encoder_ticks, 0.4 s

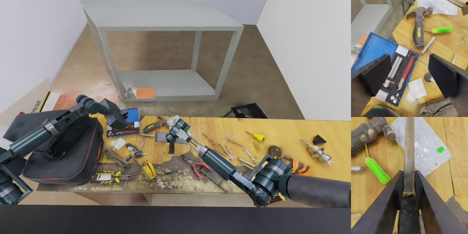R joints -66 108 50 -49 -20 60 55, 547 -7 57, 46 -3 -88, -7 -100 0, 15. L joints -110 -74 133 -83 -35 62 22, 606 238 129, 25 -39 -89, -84 -55 0, 55. Torso joints 392. Base. Camera 111 -3 889, 57 -2 -82, 1 -100 3
1297,3274,2615,1492,1822,2735,2674,15,799,1208,3556,1106,1648,2749,2298,55,392,0,0,2048

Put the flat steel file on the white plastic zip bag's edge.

1318,3281,2601,1561,1828,2695,2705,0,799,1208,3556,1106,1648,2749,2298,54,392,0,0,2048
